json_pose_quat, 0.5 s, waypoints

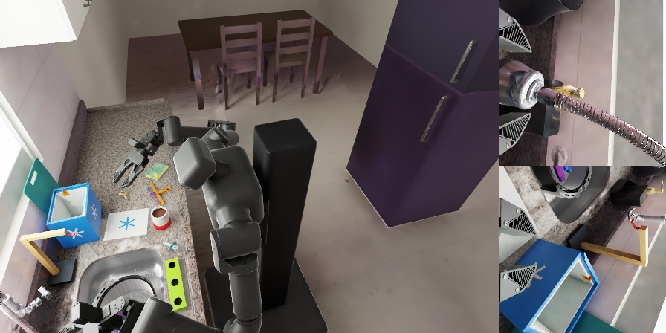R 412 -327 217, 71 50 -49, 66 -71 24, 37. L 558 303 192, 92 13 -37, 14 -99 -1, 74. Camera 96 690 1164, -19 -70 -69, -96 26 0
{"right": {"position": [0.412, -0.327, 0.217], "rotation": [0.085, -0.779, -0.371, -0.499], "gripper": 0.037}, "left": {"position": [0.558, 0.303, 0.192], "rotation": [0.043, -0.827, -0.057, -0.558], "gripper": 0.074}}

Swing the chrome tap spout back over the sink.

{"right": {"position": [0.398, -0.351, 0.205], "rotation": [0.087, -0.771, -0.424, -0.467], "gripper": 0.036}, "left": {"position": [0.568, 0.297, 0.186], "rotation": [0.030, -0.826, -0.046, -0.561], "gripper": 0.073}}
